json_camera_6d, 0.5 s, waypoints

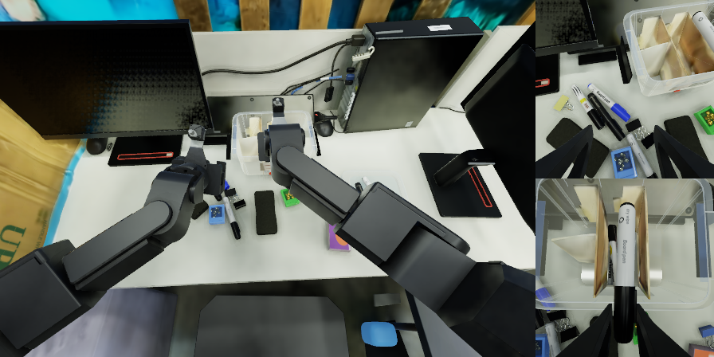R 26 -74 624, -3 0 100, 100 -6 3, 23. L -138 -25 571, 10 -26 96, 99 14 -7, 59. Base. Camera 653, 0 -50 -86
{"right": {"position": [0.026, -0.074, 0.624], "rotation": [-0.059, -0.998, 0.002, 0.998, -0.059, 0.029], "gripper": 0.023}, "left": {"position": [-0.138, -0.025, 0.571], "rotation": [0.113, -0.957, -0.268, 0.989, 0.135, -0.067], "gripper": 0.059}, "base": [0.000, 0.000, 0.000]}

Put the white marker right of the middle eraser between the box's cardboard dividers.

{"right": {"position": [0.024, -0.096, 0.633], "rotation": [-0.054, -0.999, 0.004, 0.998, -0.054, 0.025], "gripper": 0.019}, "left": {"position": [-0.138, -0.024, 0.571], "rotation": [0.113, -0.957, -0.268, 0.989, 0.135, -0.067], "gripper": 0.060}, "base": [0.000, 0.000, 0.000]}
